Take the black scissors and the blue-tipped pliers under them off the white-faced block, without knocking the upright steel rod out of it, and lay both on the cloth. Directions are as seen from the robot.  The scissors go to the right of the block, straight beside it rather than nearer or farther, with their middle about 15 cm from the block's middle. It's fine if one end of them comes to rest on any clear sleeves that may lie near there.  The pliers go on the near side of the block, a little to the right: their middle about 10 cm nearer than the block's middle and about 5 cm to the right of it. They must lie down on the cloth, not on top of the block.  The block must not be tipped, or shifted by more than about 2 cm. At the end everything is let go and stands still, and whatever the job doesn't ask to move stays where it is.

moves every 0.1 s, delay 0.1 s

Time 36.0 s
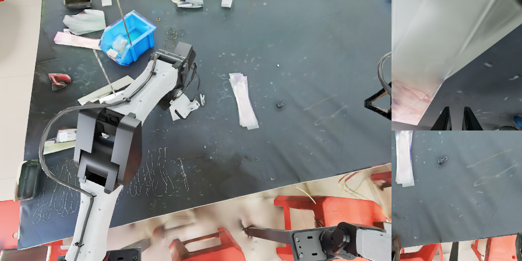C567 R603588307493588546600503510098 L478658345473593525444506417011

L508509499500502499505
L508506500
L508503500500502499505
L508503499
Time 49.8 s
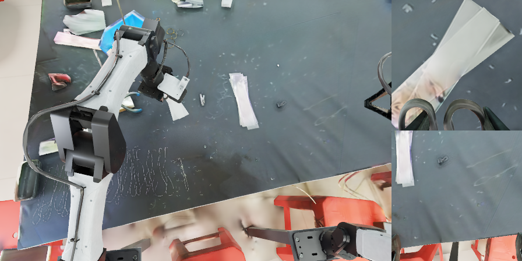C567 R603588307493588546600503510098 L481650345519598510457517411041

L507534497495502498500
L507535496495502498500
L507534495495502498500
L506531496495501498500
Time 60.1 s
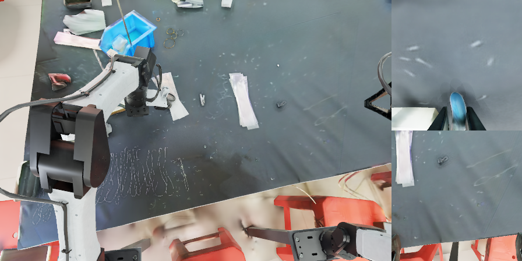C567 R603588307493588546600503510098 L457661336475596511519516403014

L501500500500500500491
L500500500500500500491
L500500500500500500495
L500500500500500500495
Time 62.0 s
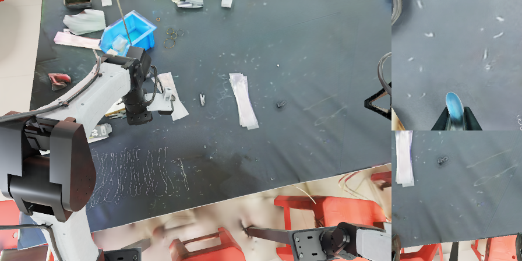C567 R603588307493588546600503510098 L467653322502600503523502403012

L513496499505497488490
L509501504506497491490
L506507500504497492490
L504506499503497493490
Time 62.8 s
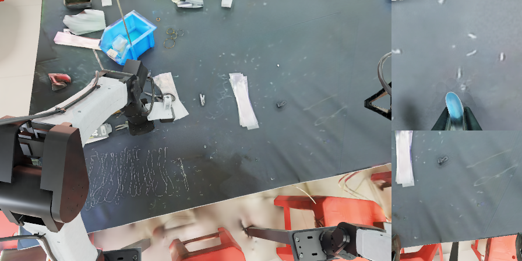C567 R603588307493588546600503510098 L470658318513599504525501403012

L503503503503498496490
L503502502503498496490
L503501501502498497490
L503499501502498497490
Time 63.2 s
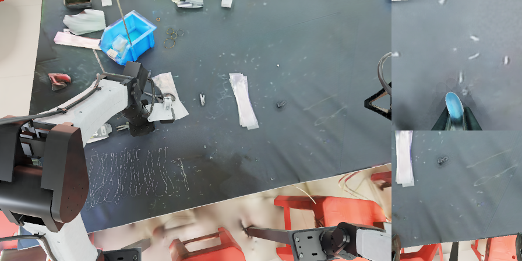C567 R603588307493588546600503510098 L470660319514599505525502403012

L503498502502498497490
L502498501501498497490
L502498501501499497490
L502498500501499497490
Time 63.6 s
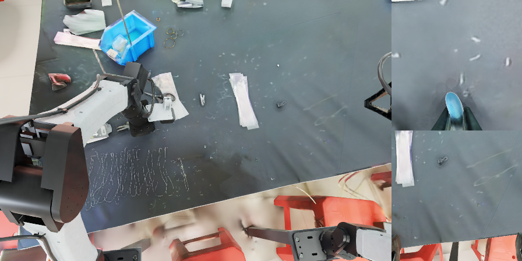C567 R603588307493588546600503510098 L470660319514599506525502403012

L501498501
L501497501
L501495502
L501496502
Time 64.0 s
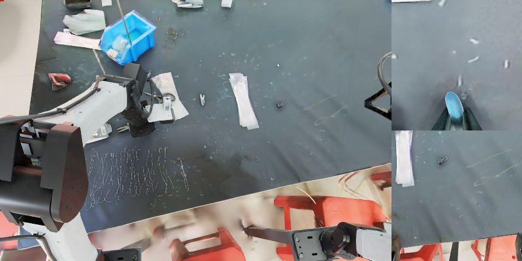C567 R603588307493588546600503510098 L471660319516598506526501403012

L500497501
hold
hold
hold
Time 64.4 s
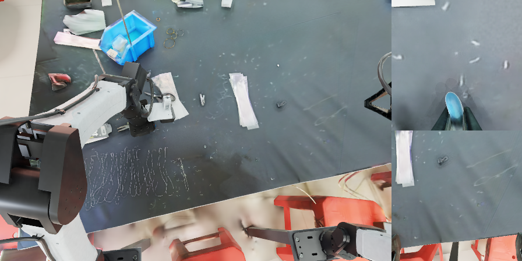C567 R603588307493588546600503510098 L471659319517598507526502404011

L500500500500500500514
L500500500500500500511
L500500500500500500509
hold
hold
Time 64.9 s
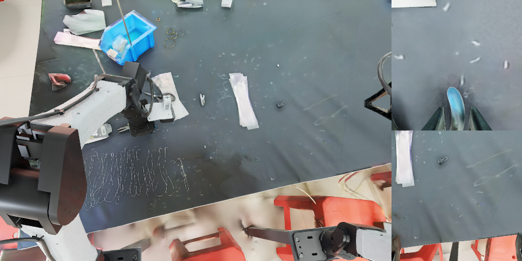C567 R603588307493588546600503510098 L471659319517598507526503404022

hold
L498493499
L497486498
L497473496500500500540
L499462495500500500540
L504457493500501500536
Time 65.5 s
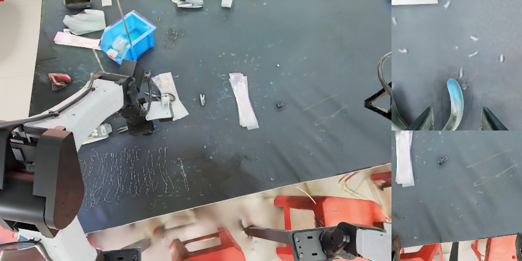C567 R603588307493588546600503510098 L470655319517598508527503404050

L508458489498501501515
L508474488497501501507
L505489488495500501500
L503499490495500501500
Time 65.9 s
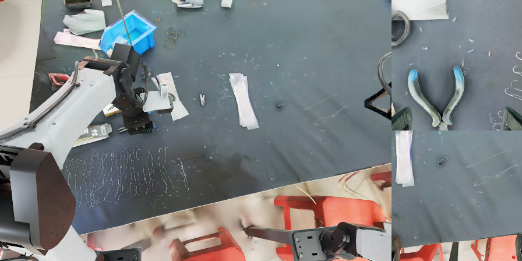C567 R603588307493588546600503510098 L471643319517598511527506404074

L502501493496500501500
L502501496
L503501497
L503501498
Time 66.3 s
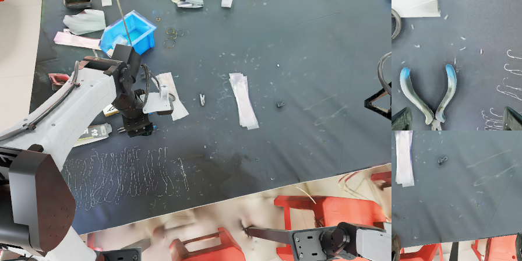C567 R603588307493588546600503510098 L471643317517598508528503404074

L502501500
hold
L499502500
L499504500
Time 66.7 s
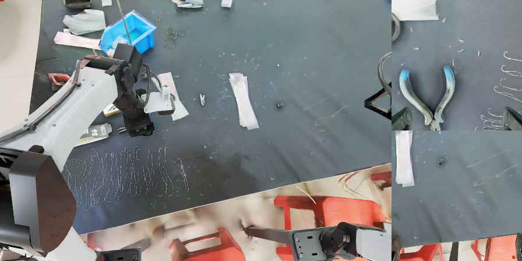C567 R603588307493588546600503510098 L472642317517598508527503404074

L499504500
L499504500
L499504500
L499504500
L499503500
L499502500
hold
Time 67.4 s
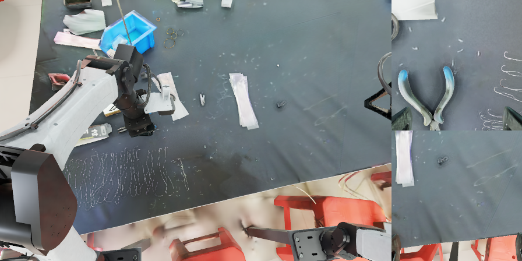C567 R603588307493588546600503510098 L472643316517598507527502404074

hold
hold
hold
hold
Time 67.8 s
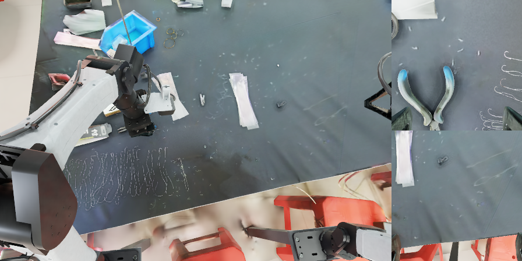C567 R603588307493588546600503510098 L472643316517598507527502404074

hold
hold
hold
hold
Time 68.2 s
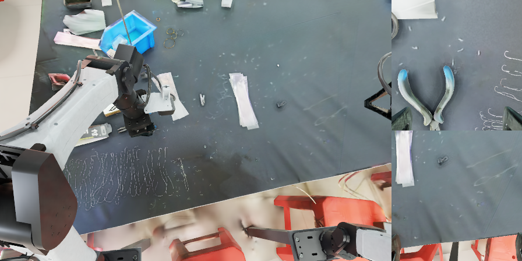C567 R603588307493588546600503510098 L472643316517598507527502404074

done
